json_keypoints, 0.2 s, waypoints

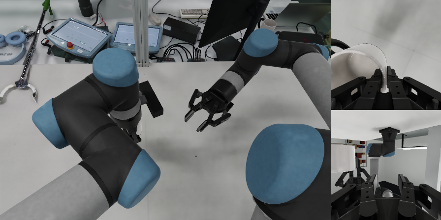R 480 -145 274, -69 71 -12, -72 -70 -2, 38. L 456 45 256, 1 1 -100, -92 -39 -1, 7. Camera 192 -18 827, 51 -6 -86, -5 -100 4
{"right": {"points": [562.6, -230.9, 288.2, 500.6, -124.9, 274.8, 458.8, -165.6, 273.3]}, "left": {"points": [454.5, 44.0, 375.8, 443.6, 39.7, 255.6, 468.1, 49.9, 256.0]}}

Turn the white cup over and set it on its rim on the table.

{"right": {"points": [597.4, -185.3, 236.3, 538.5, -80.2, 263.6, 495.9, -120.1, 262.7]}, "left": {"points": [431.6, 30.3, 400.0, 424.5, 29.1, 279.7, 444.4, 31.9, 280.2]}}
